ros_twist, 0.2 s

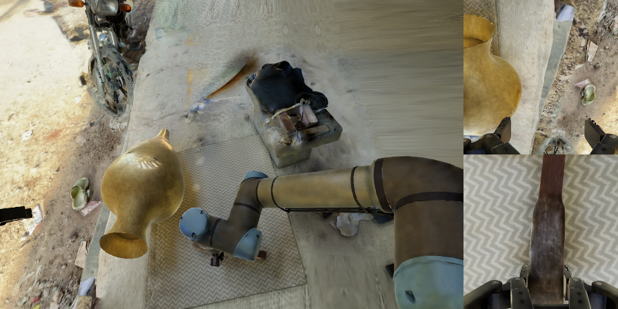R 262 82 57, 5 -8 -100, -92 39 -8, 39. L 372 538 424, 49 -1 -87, 1 100 -1, 87. Camera -9 -1 925, 60 -4 -80, -25 -96 -14

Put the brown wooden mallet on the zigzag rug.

right_twist: {linear: {x: 0.000, y: 0.000, z: -0.011}, angular: {x: 0.00, y: 0.00, z: 0.00}}
right_gripper: {position: 0.000}
left_twist: {linear: {x: 0.000, y: 0.000, z: 0.000}, angular: {x: 0.00, y: 0.00, z: 0.00}}
left_gripper: {position: 0.087}
